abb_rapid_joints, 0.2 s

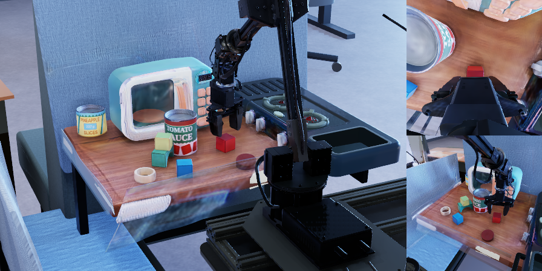R joints -6 22 13 0 53 -25, 351 -35 54, 2 0 -100, 33 -95 0, 47. Camera -889 554 638, 84 -36 -40, -40 -92 0
MoveAbsJ [-5.9,21.6,12.7,0.2,53.1,-25.4], vmax, fine, tool0;
g_MoveTo 47.3;

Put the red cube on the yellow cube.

MoveAbsJ [-5.9,22.0,12.8,-0.1,52.3,-25.3], vmax, fine, tool0;
g_MoveTo 47.6;
